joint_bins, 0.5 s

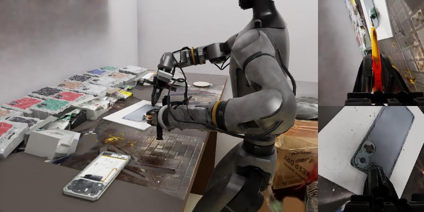R joints -61 -36 54 45 5 -28 64, 338 -57 17, 5 58 -81, 84 41 35, 0. L joints 30 60 3 -29 52 -13 0, 242 166 58, 83 -47 -32, -19 29 -94, 12. Camera -87 790 339, 41 -85 -33, -90 -43 1

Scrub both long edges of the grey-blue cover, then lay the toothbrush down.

128 128 128 127 127 129 127 0 142 129 141 133 123 126 137 0
